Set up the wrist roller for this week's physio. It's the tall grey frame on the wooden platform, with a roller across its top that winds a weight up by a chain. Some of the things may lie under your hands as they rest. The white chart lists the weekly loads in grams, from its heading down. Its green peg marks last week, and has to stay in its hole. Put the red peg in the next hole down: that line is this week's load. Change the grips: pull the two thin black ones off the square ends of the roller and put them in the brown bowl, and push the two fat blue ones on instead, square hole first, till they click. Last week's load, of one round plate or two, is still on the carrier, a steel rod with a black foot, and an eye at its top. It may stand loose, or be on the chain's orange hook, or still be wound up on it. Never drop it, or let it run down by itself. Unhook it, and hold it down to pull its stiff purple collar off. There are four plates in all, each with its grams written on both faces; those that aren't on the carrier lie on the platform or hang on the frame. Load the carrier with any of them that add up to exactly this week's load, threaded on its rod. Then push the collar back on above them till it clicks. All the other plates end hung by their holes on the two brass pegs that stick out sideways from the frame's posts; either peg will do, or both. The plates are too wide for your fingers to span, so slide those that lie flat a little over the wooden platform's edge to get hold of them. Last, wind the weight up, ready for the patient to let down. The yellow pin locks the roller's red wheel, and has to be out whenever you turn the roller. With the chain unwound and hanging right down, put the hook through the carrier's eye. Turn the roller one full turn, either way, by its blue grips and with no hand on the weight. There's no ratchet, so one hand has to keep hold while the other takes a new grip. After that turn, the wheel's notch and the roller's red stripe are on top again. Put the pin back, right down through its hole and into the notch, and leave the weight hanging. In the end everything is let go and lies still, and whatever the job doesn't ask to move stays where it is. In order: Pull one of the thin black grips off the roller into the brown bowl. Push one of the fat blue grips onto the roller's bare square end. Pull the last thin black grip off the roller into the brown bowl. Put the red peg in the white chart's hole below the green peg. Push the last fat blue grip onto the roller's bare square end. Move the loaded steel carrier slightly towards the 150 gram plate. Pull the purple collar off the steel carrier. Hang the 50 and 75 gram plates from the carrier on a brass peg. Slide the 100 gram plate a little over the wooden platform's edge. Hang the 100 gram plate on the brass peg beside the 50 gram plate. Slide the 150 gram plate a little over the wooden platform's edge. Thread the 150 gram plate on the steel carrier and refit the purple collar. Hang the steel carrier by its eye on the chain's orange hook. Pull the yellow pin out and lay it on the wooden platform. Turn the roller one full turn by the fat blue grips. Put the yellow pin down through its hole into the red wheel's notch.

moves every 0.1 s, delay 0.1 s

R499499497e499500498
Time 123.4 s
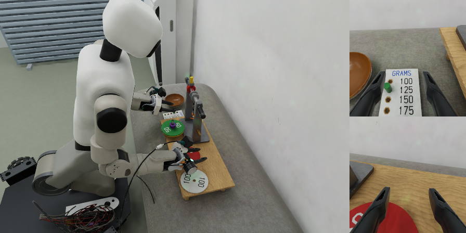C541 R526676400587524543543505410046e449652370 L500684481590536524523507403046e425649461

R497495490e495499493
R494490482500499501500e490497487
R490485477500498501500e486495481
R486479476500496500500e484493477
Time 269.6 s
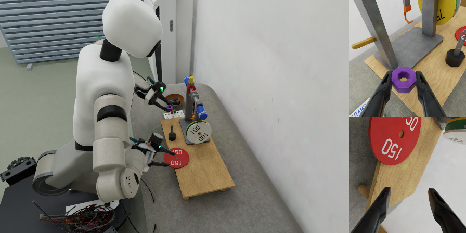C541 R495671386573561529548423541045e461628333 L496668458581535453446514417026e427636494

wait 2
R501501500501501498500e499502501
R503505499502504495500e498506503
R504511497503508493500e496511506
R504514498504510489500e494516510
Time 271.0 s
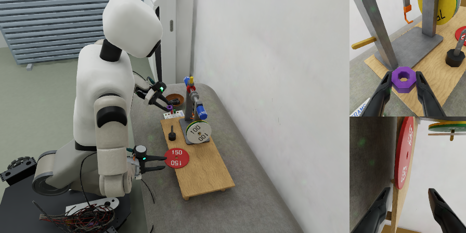C541 R487682395595513529512401506045e455645348 L496668458581535453446514417026e427636494

R492502509505498497500e498505508
R497501503e499502504
R500500501
hold
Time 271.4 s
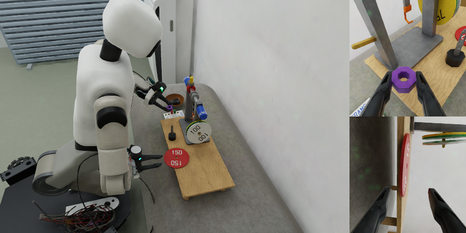C541 R486683396595511530510401503045e455646351 L496668458581535453446514417026e427636494

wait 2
R508500503e504501502
R521501507e509502505
R524500508e510502505
R513499504e506501503
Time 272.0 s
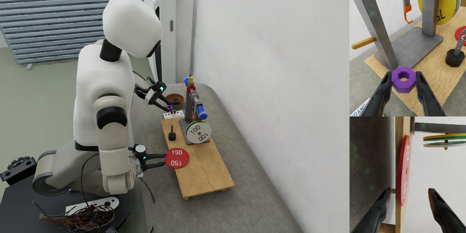C541 R492683399595511530510401503045e457647352 L496668458581535453446514417026e427636494

R503500501
hold
hold
hold
R501500500500500500460
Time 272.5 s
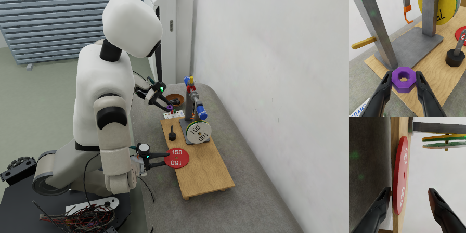C541 R493683399595511530510401503045e458647352 L496668458581535453446514417026e427636494

R501500500500500500460
R500500500500500500470
R500500500500500500490
hold
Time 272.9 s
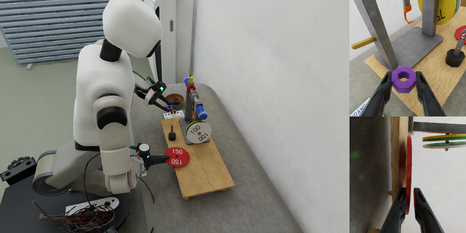C541 R493683399595511530510401503005e458647352 L496668458581535453446514417026e427636494

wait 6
R500496500e501498497
R500486500e502495492
R500477500e503492488
R500481499e503493490
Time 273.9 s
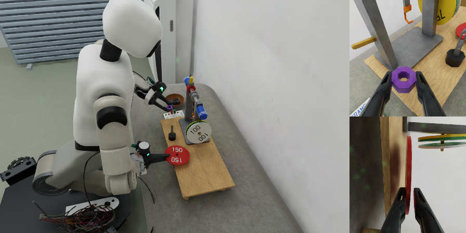C541 R493677399595511530510401503005e458646350 L496668458581535453446514417026e427636494

R500492499e501497495
R500498500
hold
hold
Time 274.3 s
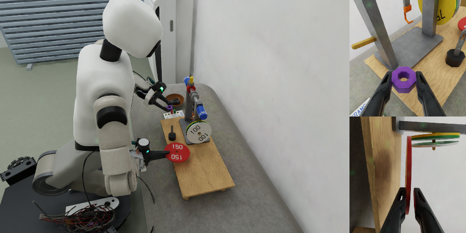C541 R493675399595511530510401503005e459644347 L496668458581535453446514417026e427636494

hold
R497493504496493497496e502496495
R490481511489478490496e506489486
R484475513483470485496e509483480
R486482508486477488496e508485485
R494493503494491495496e504493494
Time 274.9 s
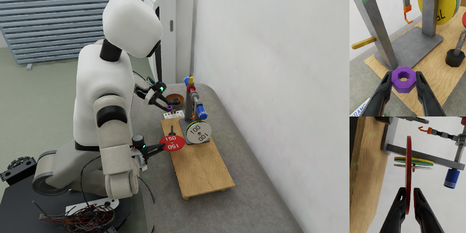C541 R488667403580506559489403524005e461640343 L496668458581535453446514417026e427636494

R499498500
hold
hold
hold
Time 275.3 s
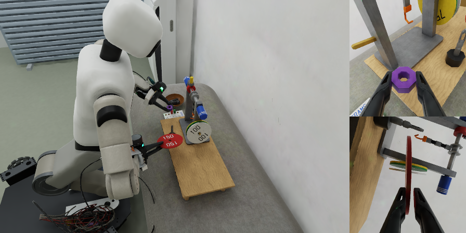C541 R487667403580506560489404524005e463639343 L496668458581535453446514417026e427636494

R505488513504497497496e506502504
R513460539511489490496e519505513
R514437555515482485496e529505520
R508444542512485487496e525503517
R502474517506494494496e511501508
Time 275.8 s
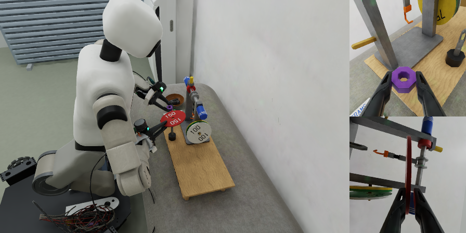C541 R492647421566483573469405505005e469640347 L496668458581535453446514417026e427636494

R500495503
hold
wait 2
R500511502501501506496e497504503
R498534505502504518496e491511511
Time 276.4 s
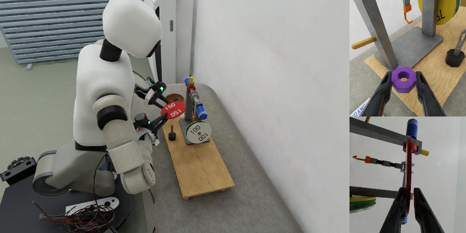C541 R492648422566482573472404503005e470642349 L496668458581535453446514417026e427636494

R495550506503506526496e485516516
R493541504503506521496e486513513
R496518502501503510496e493506506
R499503501
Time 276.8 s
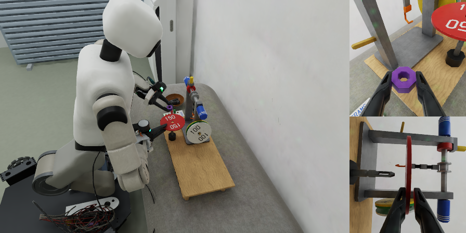C541 R490663423574499568499400500005e467646353 L496668458581535453446514417026e427636494

hold
hold
hold
R500506500
R500512500
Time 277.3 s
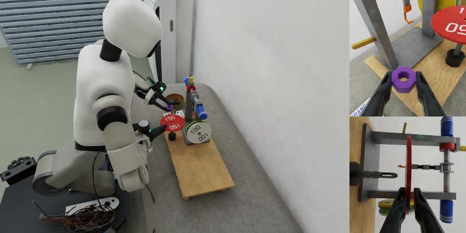C541 R491663423574499568499400499005e466646354 L496668458581535453446514417026e427636494

R500514500
R500513500
R500512500501500500496
R500511500
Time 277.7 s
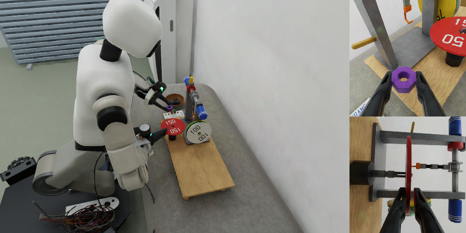C541 R491669423574499568499400499005e466647356 L496668458581535453446514417026e427636494

R499509500
R499507501
R499507501
R499507500
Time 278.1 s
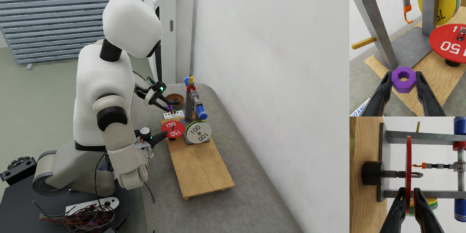C541 R491672423574499567499400498005e465648357 L496668458581535453446514417026e427636494

R499507500
R499506501
R499506501
R499505500
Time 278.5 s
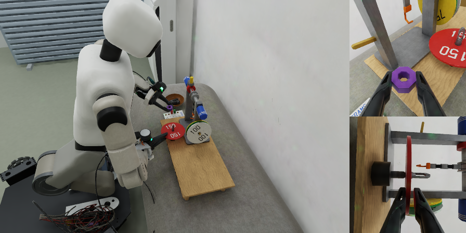C541 R491675423574499567499400499005e465648358 L496668458581535453446514417026e427636494

R499504500
R499504500
R499504500
R499504500
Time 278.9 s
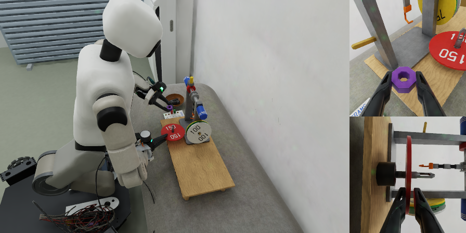C541 R491676423574499567499400499005e465649359 L496668458581535453446514417026e427636494

R499504501
R499503501
R499503500
R499504500
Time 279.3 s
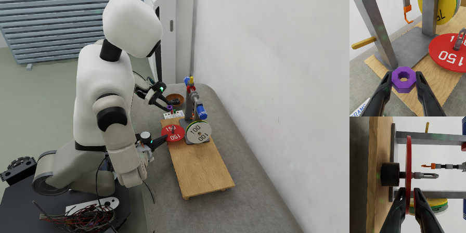C541 R491677423574499567499400499005e464649360 L496668458581535453446514417026e427636494

R499504500
R499503501
R499503501
R499503500
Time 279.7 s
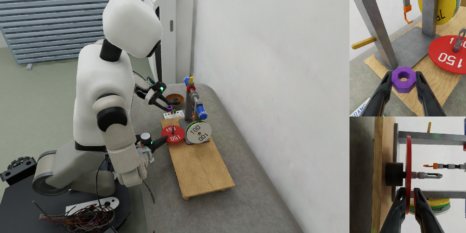C541 R491679423574499567499400499005e464649361 L496668458581535453446514417026e427636494

R499502500
hold
hold
hold
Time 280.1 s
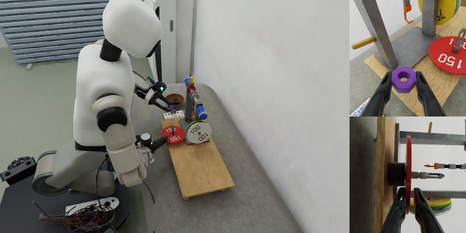C541 R491679423574499568499400499005e464650361 L496668458581535453446514417026e427636494

hold
hold
R500501500500500500514
R500501500500500500512
R500500500500500500508
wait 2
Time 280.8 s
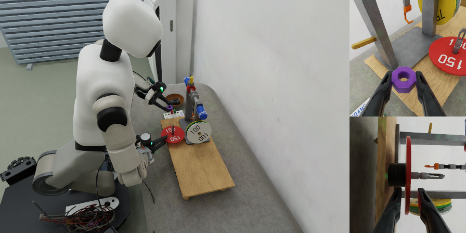C541 R491679423574498568499400498016e463649360 L496668458581535453446514417026e427636494

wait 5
R494501494e498499496
R483501483e494497487
R480500481e492496485
R489501490e496498492
R498500497
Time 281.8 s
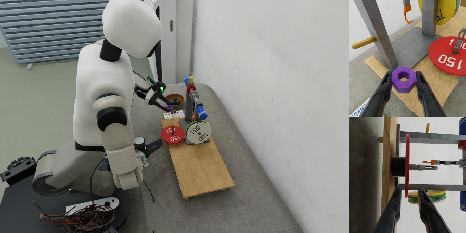C541 R485680418574499568500400499016e462649357 L496668458581535453446514417026e427636494

hold
hold
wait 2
L503497487498504500490e505504496
L510489459494514501490e516513488
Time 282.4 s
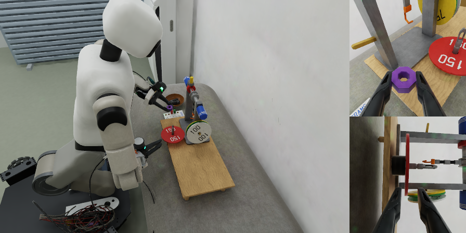C541 R485679418574498568499400498016e462648357 L496668456580535451444513418026e429637493

L513479438492522500490e526518481
L510478449495519498490e523513483
L504488477498508498490e511505492
L501497495
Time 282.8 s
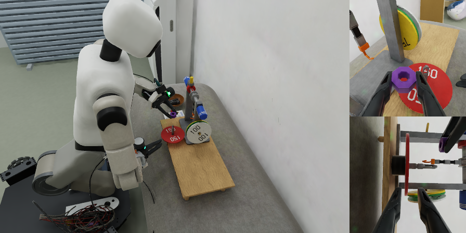C541 R485679418574498568499400498016e462648357 L499662437566530431426508433026e435641488

hold
hold
hold
L500502490501505502490e506502496
L498505471502512505490e516507488
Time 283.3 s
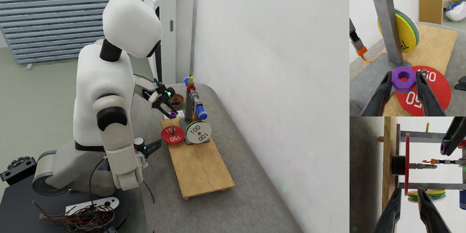C541 R485679418574498568499400498016e462648357 L499662436563532430424507435026e436642487

L498503467502514505490e517507485
L499500482500507502490e509504492
L500500496
hold
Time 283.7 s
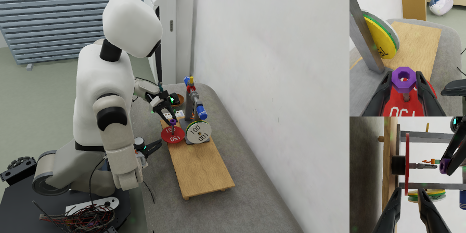C541 R485679418574498568499400498016e462648357 L499663427553535423417505444026e440644483

hold
hold
L500505500
L500510500
L499510499
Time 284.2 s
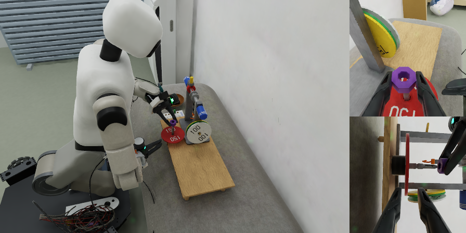C541 R485679418574498568499400498016e462648357 L499665428554535423417505444026e440644483

L499509499499501501490
L499509500
L500508500
L500505499
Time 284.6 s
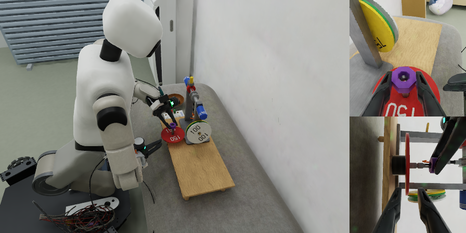C541 R485679418574498568499400498016e462648357 L498669428553535423417504445026e440644482

L500504499
L500505500
L500505500
L500505499
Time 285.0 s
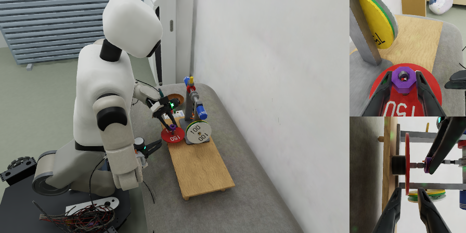C541 R485679418574498568499400498016e462648357 L498671428553535423417504445026e441644481

L500504499
L500504499
L500504500
L500503500
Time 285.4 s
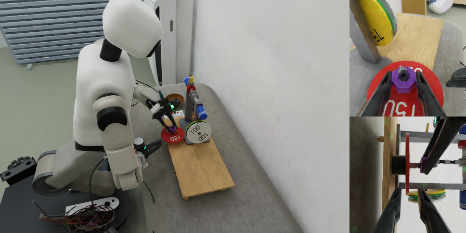C541 R485679418574498568499400498016e462648357 L498673428553535423417504445026e441645481

L500502499
L500503499
L500504500
L500504500
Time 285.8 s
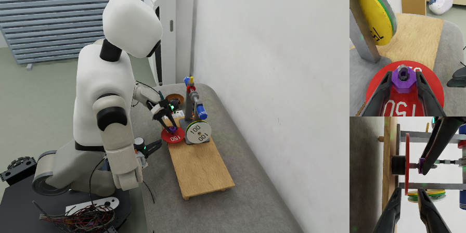C541 R485679418574498568499400498016e462648357 L499674428553534422417504445026e441645480

L500503500
L500503500
L500503500
L500503500
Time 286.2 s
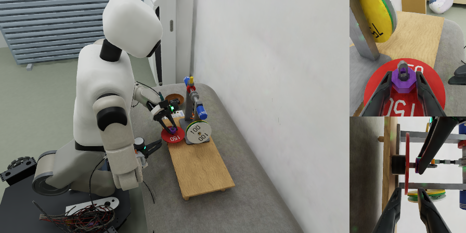C541 R485679418574498568499400498016e462648357 L499675428553535422417504445026e441645480

L500503500
L500503500
hold
hold
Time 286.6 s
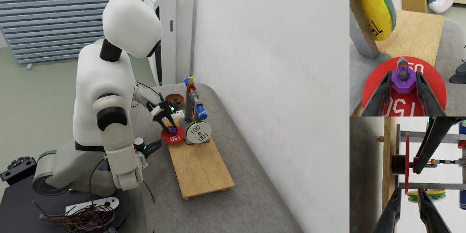C541 R485679418574498568499400498016e462648357 L499676428553535423417504445026e442645480

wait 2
L500500499500500500514
L500500499500500500508
L500500500500500500505
hold
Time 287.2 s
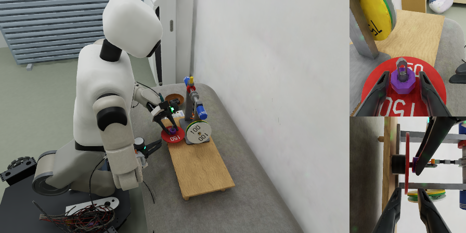C541 R485679418574498568499400498016e462648357 L499676428553535423417504445033e442645480

hold
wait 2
L500496501496500499500
L499493502492500497500
L499492504491499496500
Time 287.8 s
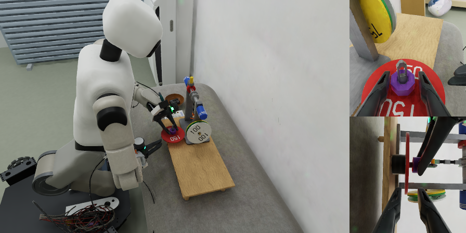C541 R485679418574498568499400498016e462648357 L498674428553529420417502445033e441645480

L499492504491500497500
L500496502495500499500
hold
L501500501500499500467
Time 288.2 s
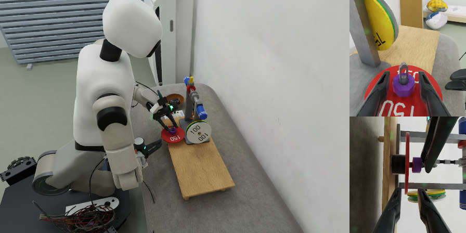C541 R485679418574498568499400498016e462648357 L498672428554521418416500445033e441645480

L501500501500499500467
L500500501500500500483
L500500500500500500492
L500500500500500500492
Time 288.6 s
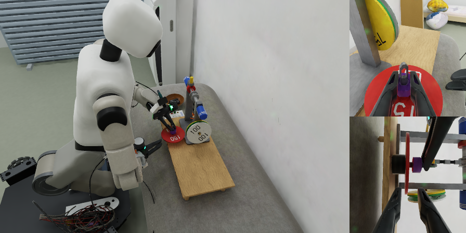C541 R485679418574498568499400498016e462648357 L498672428554521418417500445009e441645480

L500500500500500500492
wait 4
L500496500e499500501
L500487500e497499504
L500484501e496498505
L501492501e498499503
L501498501
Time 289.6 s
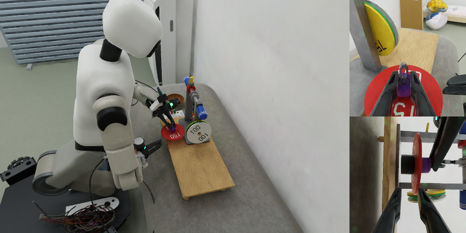C541 R485679418574498568499400498016e462648357 L498668428554522418416500445009e440645481

hold
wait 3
L503498502500497499492e499500500
L509498507501491499492e499500501
L515500512503484499492e499499502
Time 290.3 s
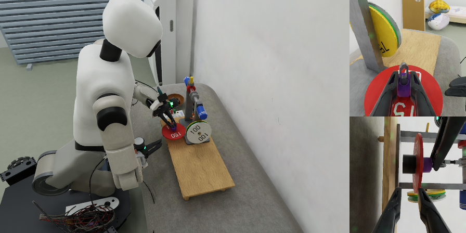C541 R485679418574498568499400498016e462648357 L500668430559521422420501440009e440644482

L516499516503481499492e499499502
L513499515503483500492e499499502
L508500510502489500492e499500501
L502500503500496500492e500500500
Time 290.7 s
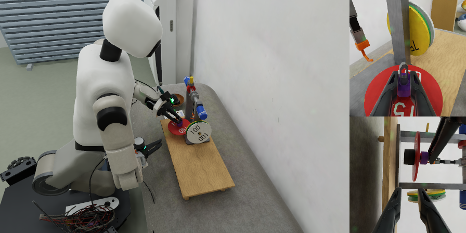C541 R485679418574498568499400498016e462648357 L506667436576524440437505422009e439644482

hold
hold
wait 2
L502500500500498500492e501500499
L506500501499493499492e501502495
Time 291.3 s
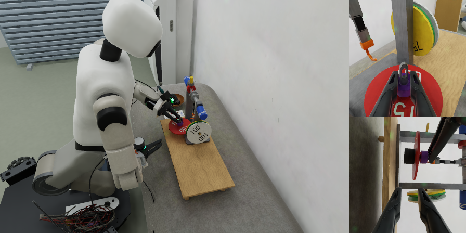C541 R485679418574498568499400498016e462648357 L506667436577523441439505421009e439644482

L510500501499488499492e502504490
L512501501498483499492e502506486
L513501502497479499492e503506484
L511502502498478500492e503506483
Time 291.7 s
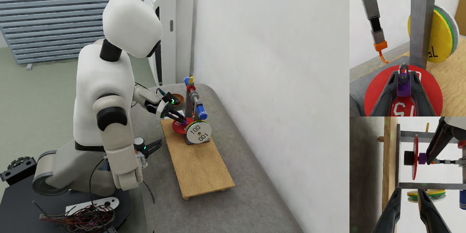C541 R485679418574498568499400498016e462648357 L512667438590520462461503408009e440646477

L508501503498479500492e502505483
L505501503498482500492e501504484
L502501502499486500492e501503488
L501500500499491501492e501502492
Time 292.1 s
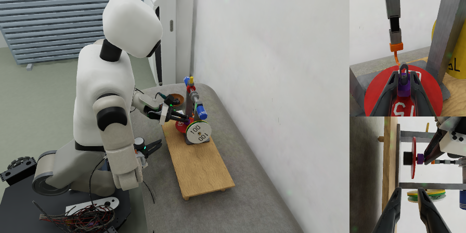C541 R485679418574498568499400498016e462648357 L514668439597520488488501401009e441648472

L500500499499497501492e501501496
hold
hold
hold
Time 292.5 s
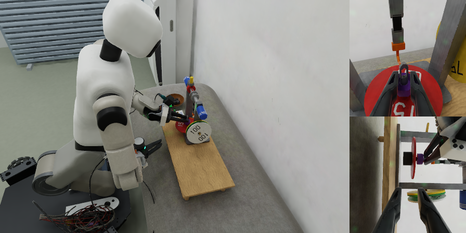C541 R485679418574498568499400498016e462648357 L514668439597521491491500400009e441648470

hold
L503501500501501499492
L506501501
L507501501501501500492
L506500501
L505500501e498502492
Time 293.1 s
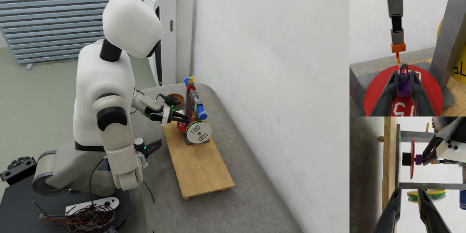C541 R485679418574498568499400498016e462648357 L516669439597520489489502401009e442648470

L505500501e498502491
L504501501
L503500501
L503500500
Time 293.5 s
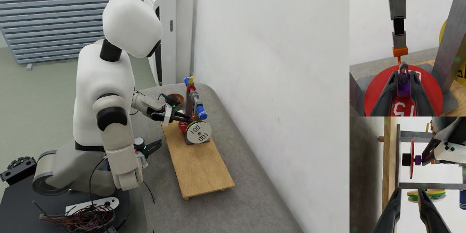C541 R485679418574498568499400498016e462648357 L518668440597520489489502401009e442648468

L503501500
L503501501
L503501501
L503500500
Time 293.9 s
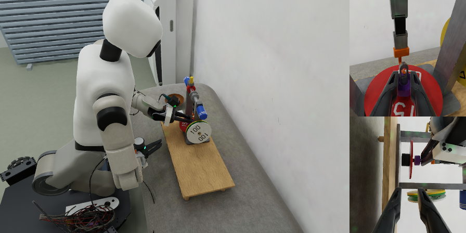C541 R485679418574498568499400498016e462648357 L519669440597521489489502401009e443648468

L503500500
L503500500
L503501500
L503501501
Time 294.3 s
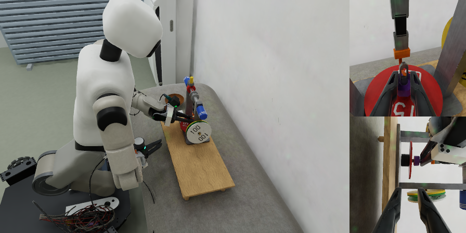C541 R485679418574498568499400498016e462648357 L520670440597521489489502401009e444648467

L502502501
L502502500
L503501500
L503501500
